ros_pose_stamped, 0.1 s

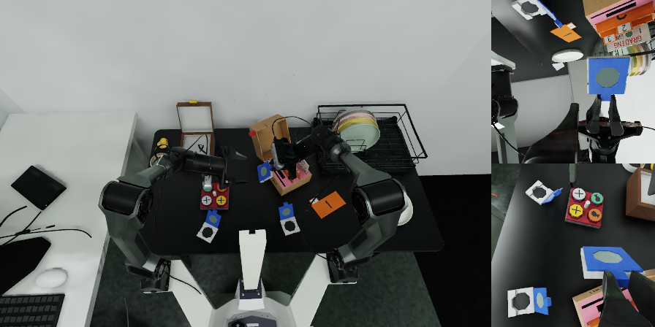R 305 -99 256, 6 59 -81, 98 11 15, 15. L 293 7 266, 4 -90 -43, 99 -3 16, 76. Camera -167 10 1078, 51 -2 -86, -5 -100 -1
right_pose: {position: {x: 0.3054, y: -0.0989, z: 0.2562}, orientation: {x: -0.618, y: -0.722, z: -0.256, w: 0.178}}
right_gripper: {position: 0.0154}
left_pose: {position: {x: 0.2926, y: 0.0074, z: 0.2658}, orientation: {x: 0.637, y: 0.556, z: -0.331, w: 0.418}}
left_gripper: {position: 0.0765}

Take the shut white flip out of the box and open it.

right_pose: {position: {x: 0.2934, y: -0.0881, z: 0.2781}, orientation: {x: -0.616, y: -0.701, z: -0.298, w: 0.200}}
right_gripper: {position: 0.0000}
left_pose: {position: {x: 0.2925, y: 0.0075, z: 0.2659}, orientation: {x: 0.637, y: 0.557, z: -0.331, w: 0.418}}
left_gripper: {position: 0.0777}
